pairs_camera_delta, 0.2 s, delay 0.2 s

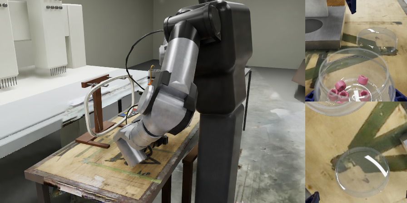R 94 81 1220, -1 95 30, -62 -24 74, 88. L 19 143 1144, 35 -7 93, 93 11 -34, 72. Camera 497, 0 -95 -30

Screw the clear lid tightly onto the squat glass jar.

R: position x=+0 y=+21 z=+7 rotation rx=+0.0 ry=-0.1 rz=-0.1 grip=+1 | L: position x=+0 y=+0 z=+0 grip=-40
